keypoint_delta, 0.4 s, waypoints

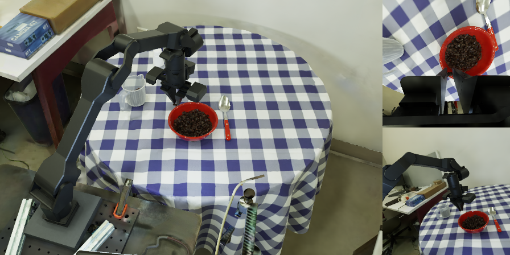R -52 783 813, -1 100 0, 86 1 -50, 9. Camera 903, 0 74 67, 100 1 0

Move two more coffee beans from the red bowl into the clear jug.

R367499581508500496497499514
